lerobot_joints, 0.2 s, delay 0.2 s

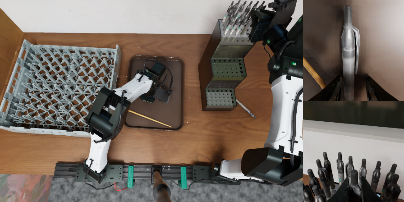R joints -14 92 95 -15 -30 -5, 491 -299 436, 95 27 -19, 27 -96 -1, 11. L joints -32 125 86 -45 -2 76, 370 39 18, 12 -2 -99, -95 29 -12, 25. Camera 24 19 906, 34 1 -94, 2 -100 -1
{"right_j1.pos": -14.2, "right_j2.pos": 92.1, "right_j3.pos": 94.8, "right_j4.pos": -14.8, "right_j5.pos": -30.4, "right_j6.pos": -5.5, "right_grip.pos": 11, "left_j1.pos": -31.5, "left_j2.pos": 124.5, "left_j3.pos": 85.8, "left_j4.pos": -44.8, "left_j5.pos": -2.1, "left_j6.pos": 75.7, "left_grip.pos": 27}

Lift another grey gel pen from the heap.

{"right_j1.pos": -14.3, "right_j2.pos": 91.6, "right_j3.pos": 92.9, "right_j4.pos": -13.5, "right_j5.pos": -30.3, "right_j6.pos": -5.2, "right_grip.pos": 0, "left_j1.pos": -31.4, "left_j2.pos": 125.3, "left_j3.pos": 86.7, "left_j4.pos": -45.2, "left_j5.pos": -2.0, "left_j6.pos": 75.8, "left_grip.pos": 26}
